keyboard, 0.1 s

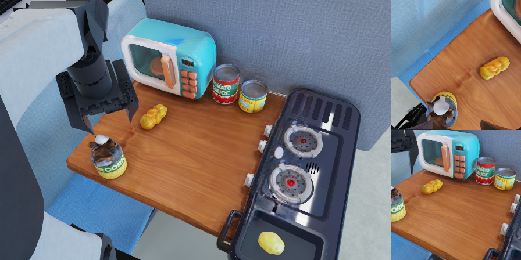R -166 452 364, -11 94 33, 92 -2 39, 72. Camera 577, 0 79 61, 100 0 0

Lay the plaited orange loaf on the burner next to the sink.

> d6 f4 w13 i3 e8
